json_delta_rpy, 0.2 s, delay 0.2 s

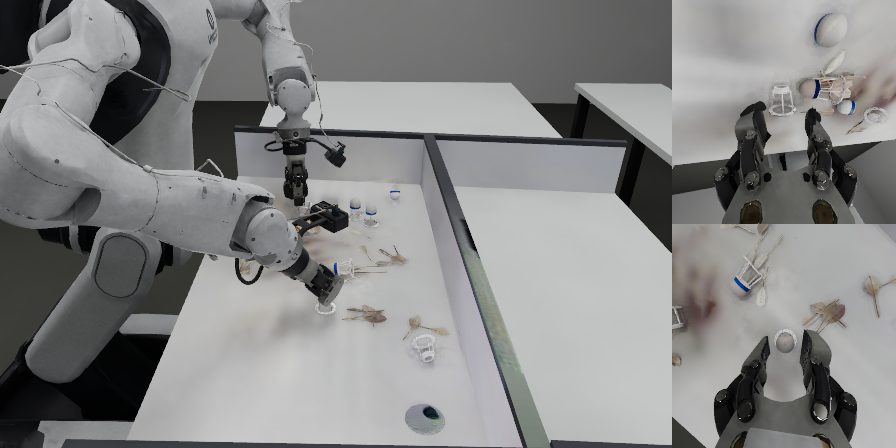R 349 -231 48, 45 44 -78, 70 -71 0, 43. L 267 159 37, 4 -20 -98, 21 -96 20, 52. Camera 383 -1096 653, -2 88 -48, 100 2 0

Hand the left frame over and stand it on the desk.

{"right": {"position": {"x": 0.5, "y": 0.5, "z": 13.5}}, "left": {"position": {"x": -0.2, "y": 0.0, "z": -3.2}, "grip": 0.44}}
